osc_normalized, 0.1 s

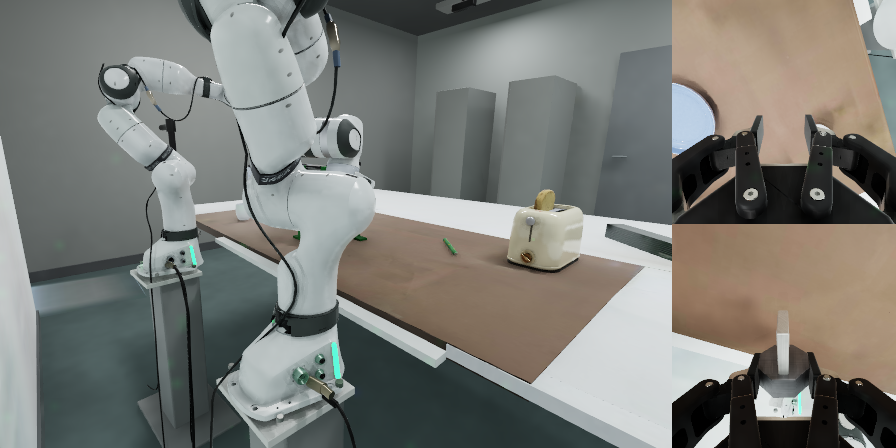R 205 -226 69, -26 -9 -96, 37 -93 -1, 43. L 344 403 270, 0 0 -100, -90 43 0, 43. Camera -346 -914 327, 62 75 -22, 77 -64 0

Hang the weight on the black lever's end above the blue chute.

[0.000, 0.000, 0.000, 0.000, 0.000, 0.000, 0.93, 0.000, 0.000, 0.000, 0.000, 0.000, 0.000, 0.01]
